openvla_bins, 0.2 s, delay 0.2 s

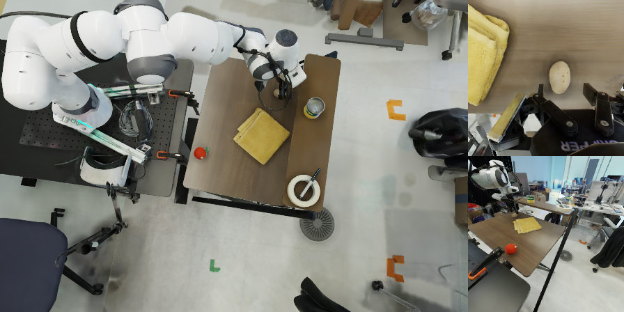R 215 -285 1171, 15 25 96, 16 -96 22, 71. Camera 1119, 0 -22 -98

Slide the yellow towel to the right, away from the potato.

121 143 123 128 128 142 204
